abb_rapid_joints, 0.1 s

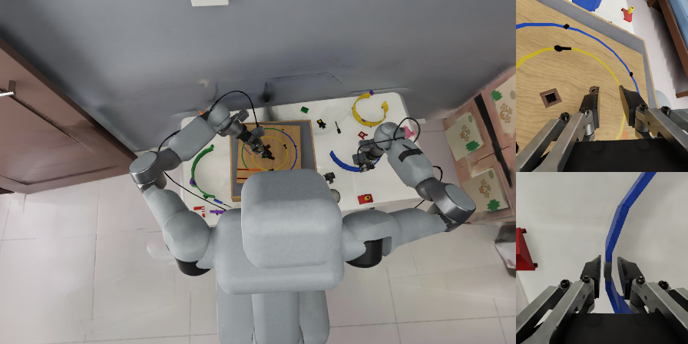R joints -32 23 -23 80 -13 -7 -74, 358 -460 29, -11 -1 -99, 99 4 -11, 23. L joints 5 -58 49 -71 -43 35 67, 409 -23 138, -36 -67 -64, -85 -4 52, 24. Camera -43 50 1316, 31 -1 -95, -5 -100 0
T_ROB_R: MoveAbsJ [-31.8,23.3,-22.6,80.4,-13.5,-7.4,-73.9], vmax, fine, tool0;
T_ROB_R: g_MoveTo 23.1;
T_ROB_L: MoveAbsJ [4.7,-57.9,48.6,-70.9,-43.1,34.5,67.0], vmax, fine, tool0;
T_ROB_L: g_MoveTo 23.7;

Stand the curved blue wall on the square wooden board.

T_ROB_R: MoveAbsJ [-30.9,23.1,-24.3,80.3,-12.7,-7.5,-73.0], vmax, fine, tool0;
T_ROB_R: g_MoveTo 0.0;
T_ROB_L: g_MoveTo 23.4;
